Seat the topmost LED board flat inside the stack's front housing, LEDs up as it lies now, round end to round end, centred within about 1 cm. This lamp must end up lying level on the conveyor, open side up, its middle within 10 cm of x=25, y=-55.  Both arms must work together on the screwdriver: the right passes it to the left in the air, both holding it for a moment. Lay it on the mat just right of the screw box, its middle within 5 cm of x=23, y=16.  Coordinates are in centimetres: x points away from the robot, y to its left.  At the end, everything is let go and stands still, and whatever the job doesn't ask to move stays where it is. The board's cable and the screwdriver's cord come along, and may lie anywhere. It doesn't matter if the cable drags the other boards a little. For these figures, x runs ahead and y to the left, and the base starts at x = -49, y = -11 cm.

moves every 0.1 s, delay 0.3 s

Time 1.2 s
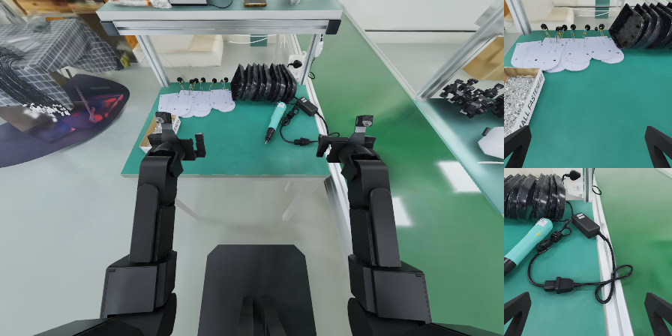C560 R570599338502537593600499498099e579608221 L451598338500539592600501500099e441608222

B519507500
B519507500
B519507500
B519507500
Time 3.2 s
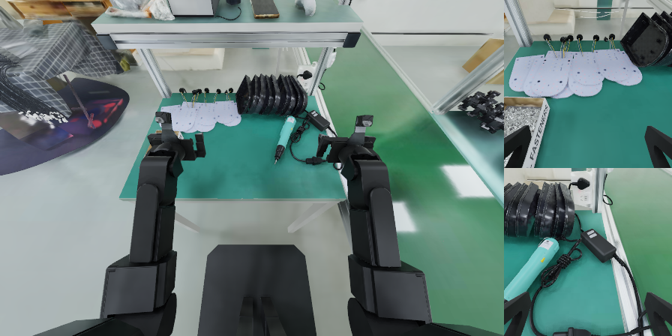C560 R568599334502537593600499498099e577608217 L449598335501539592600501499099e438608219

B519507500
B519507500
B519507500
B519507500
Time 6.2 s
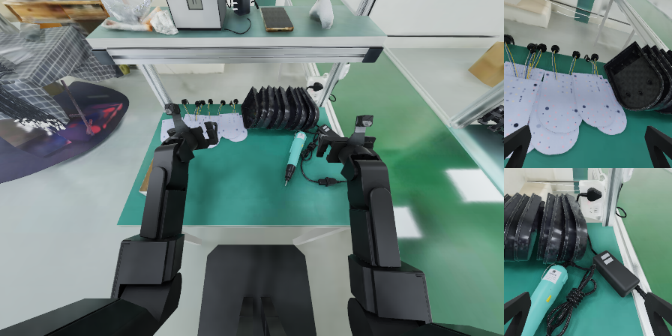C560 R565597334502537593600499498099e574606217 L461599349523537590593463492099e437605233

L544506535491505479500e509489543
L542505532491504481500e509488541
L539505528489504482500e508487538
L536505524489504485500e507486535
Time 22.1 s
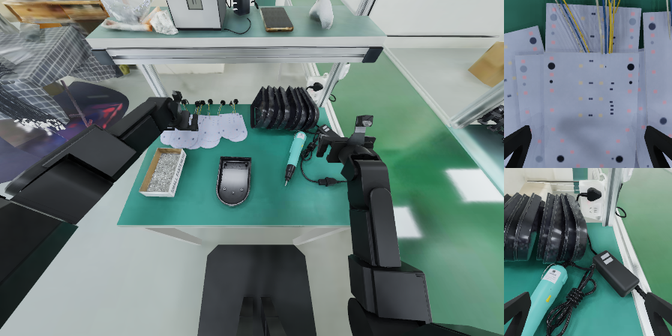C560 R565597334502537593600499498099e574606217 L428626369502593536600500496098e403564279

L499497503
L499500500
hold
hold
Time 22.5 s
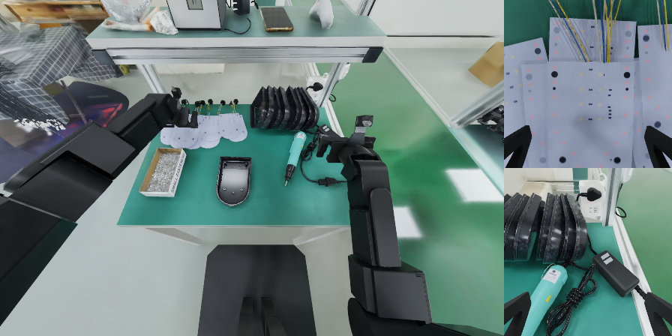C560 R565597334502537593600499498099e574606217 L429623370502593537600500496098e404563280

hold
L500503500
L501505500
L501510498
L501514497
L503515496
L503514496
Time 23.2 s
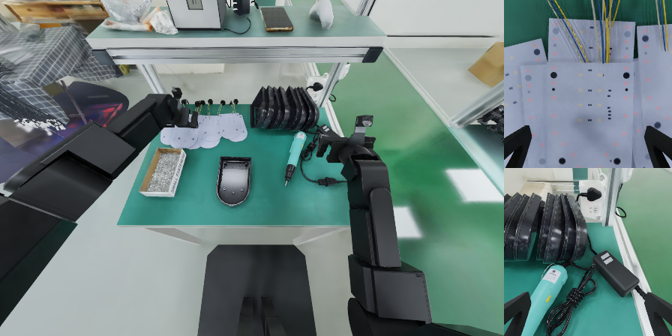C560 R565597334502537593600499498099e574606217 L428624371501592538600500496098e404563280

L503514496
L502515495
L502516495
L502516494
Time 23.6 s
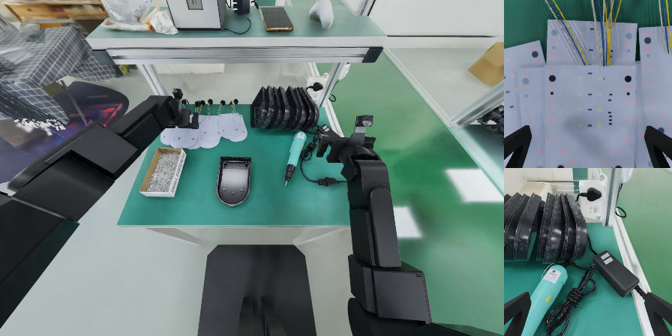C560 R565597334502537593600499498099e574606217 L429626371502592539600500496098e405564281

L502517493
L502515493
L502514493
L502513493
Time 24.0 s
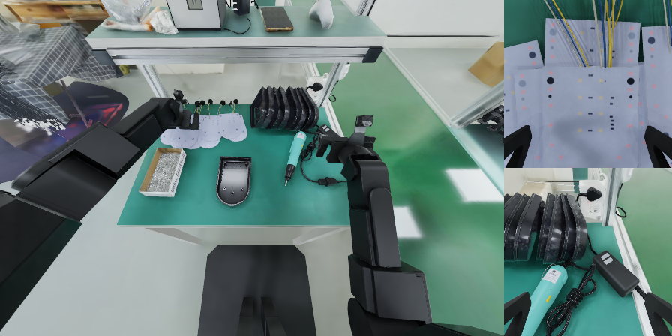C560 R565597334502537593600499498099e574606217 L429627372502592539600500496098e405564281

L502512493
L502511493
L503511493
L502510493
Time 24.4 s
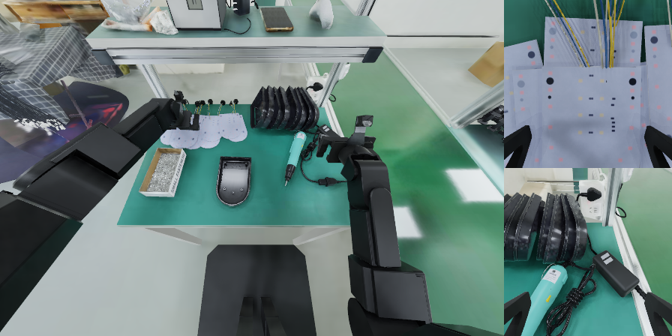C560 R565597334502537593600499498099e574606217 L429628372502592539600500496098e406564281

L501507496
L499503499
hold
hold
hold
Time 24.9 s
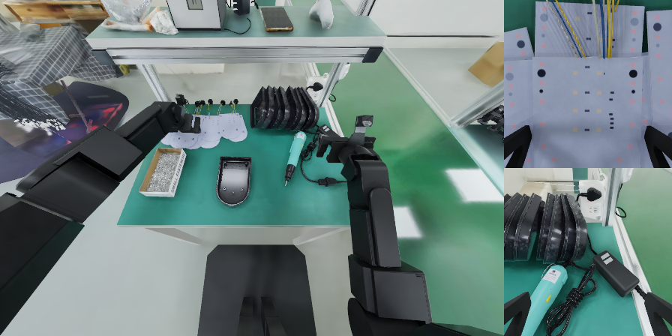C560 R565597334502537593600499498099e574606217 L429630370502593538600500495098e406565280

hold
L500501500500500500483
L500501500500500500483
L500500499499500500490
L500500499499500500491
L500500500500500500491
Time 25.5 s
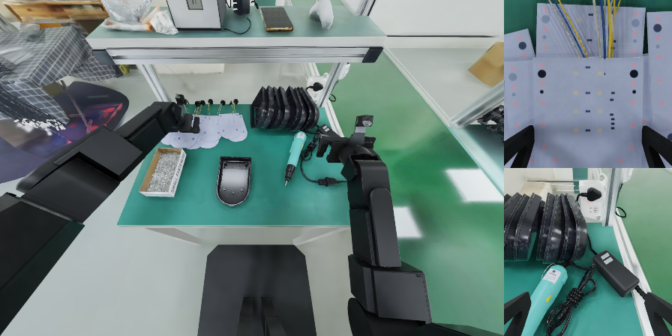C560 R565597334502537593600499498099e574606217 L429630370502592538600500495091e406565280

hold
hold
hold
hold
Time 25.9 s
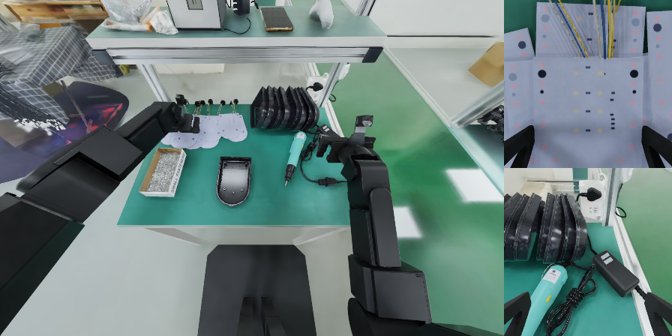C560 R565597334502537593600499498099e574606217 L429630370502593538600500495091e406565280

R500500500500500500460 L500496500
R500500500500500500460 L500491500
R499500500500500500460 L503478497503501500490
R500500500500500500460 L506465495508501500490
R500500500500500500466 L509459490513501499490
R500501500500500500483 L510459486514501499490
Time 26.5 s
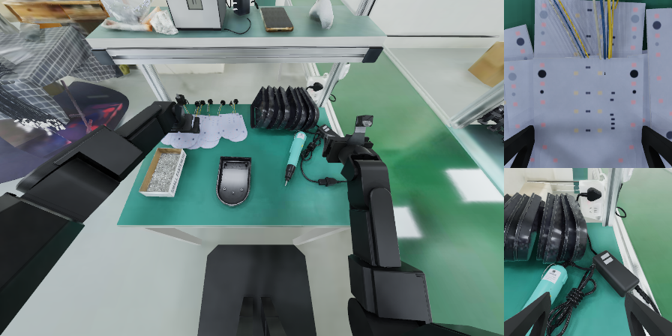C560 R565597334502537593600499498048e574606217 L430629369501593537600500496091e404566279

L510466487512502499490
L515468485511502499490
L516469480511500499490
L517473478510502499490
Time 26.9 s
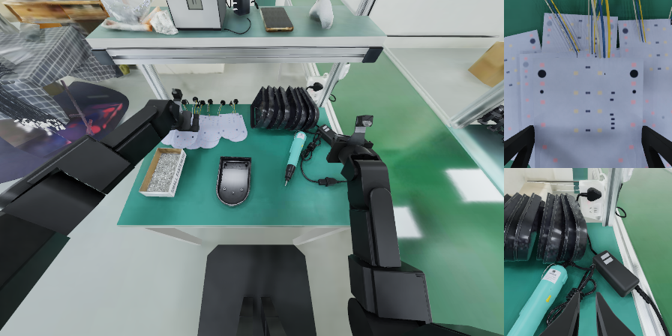C560 R565597334502537593600499498014e574606217 L434618364501588548600501496091e399567272

L518477475508502499490
L517478474507501499490
L519480472507502499490
L520482471507502500490
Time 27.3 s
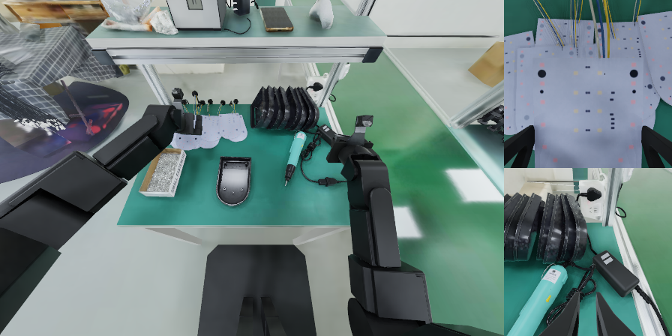C560 R565597334502537593600499498014e574606217 L440611355500582557600502497091e396570266

L521483469506502499490
L522485469505502499490
L522485469505502500490
L523485469505502499490
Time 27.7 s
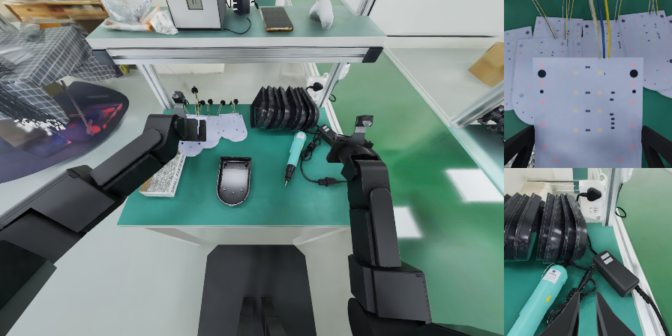C560 R565597334502537593600499498014e574606217 L447606345500578562600501498091e396573261

L525486469505503498490
L524488467505503499490
L526489467505503498490
L528490467504503497490
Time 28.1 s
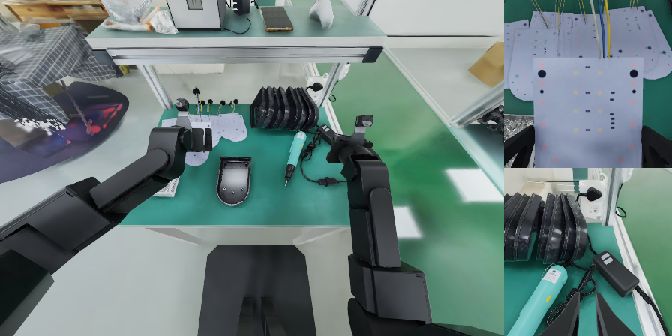C560 R565597334502537593600499498014e574606217 L453603333498575567600503499091e396576258

L528493467503502498490
L528495467502503497490
L527497467501503497490
L524500467501502498490
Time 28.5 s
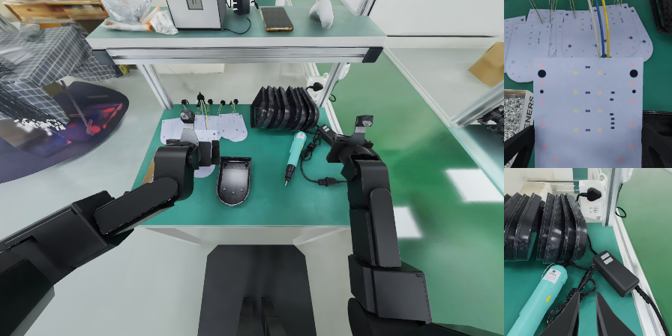C560 R565597334502537593600499498014e574606217 L461600321497571571600504500091e399580256

L525503468500502497490
L524504468500502497490
L522512475496502498490
L520518483493501498490e520520481
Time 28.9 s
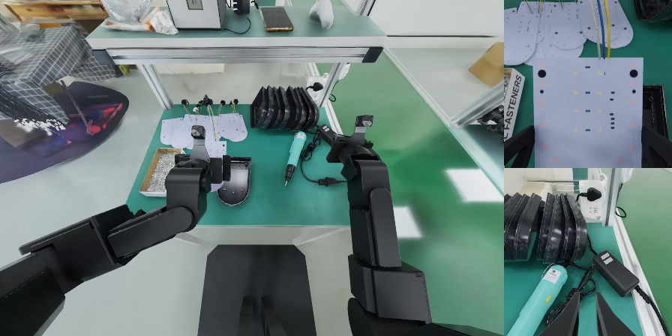C560 R565597334502537593600499498014e574606217 L470601309498570572600504499091e406586253

L515515492495500499490e518518482
L505514500495497498490
L499510509496498499490
L497506513497498500490
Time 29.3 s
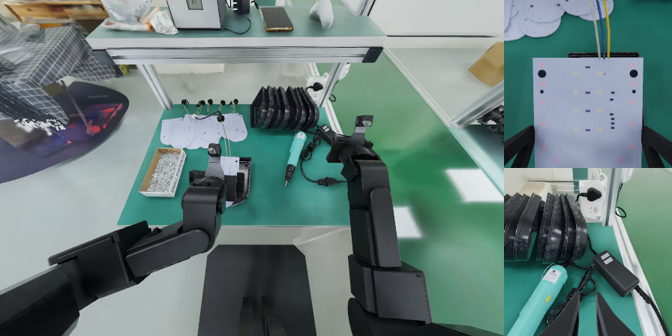C560 R565597334502537593600499498014e574606217 L479609300502576565600502495091e412592249

L498501514499499500490
L499498516e503501502
L498496515501498499490e503502500
L498499510499497498490
